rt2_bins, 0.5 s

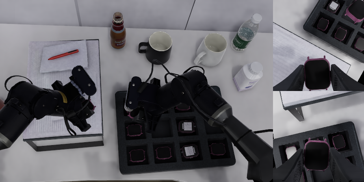R 264 -26 178, 4 44 -90, 99 -13 -2, 38. L 266 118 200, 28 -36 -89, -81 -59 -2, 38. Camera -14 21 933, 41 -5 -91, 1 -100 6

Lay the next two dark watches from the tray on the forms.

0 123 175 144 137 127 119 185 123 167 137 121 122 159 183
